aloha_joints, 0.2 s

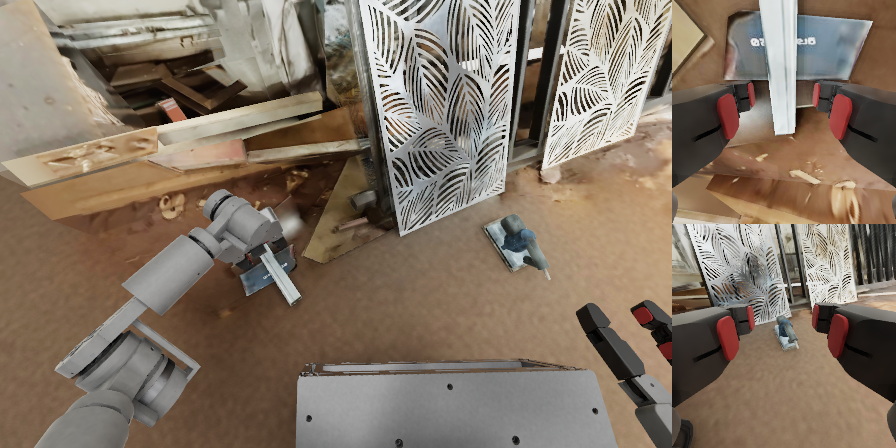R joints 20 -107 93 113 -35 30 -158, 278 -434 318, 93 2 -38, 2 -100 0, 106. L joints -122 -74 143 -62 -33 74 113, 500 423 18, 5 4 -100, -48 87 2, 106. Camera 261 199 941, 35 -2 -94, -2 -100 2
[-2.135, -1.289, 2.487, -1.073, -0.568, 1.285, 1.977, 1.00, 0.343, -1.874, 1.630, 1.965, -0.618, 0.519, -2.764, 1.00]

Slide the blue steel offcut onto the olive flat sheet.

[-2.106, -1.274, 2.485, -1.136, -0.551, 1.310, 1.904, 1.00, 0.343, -1.874, 1.630, 1.965, -0.618, 0.519, -2.764, 1.00]
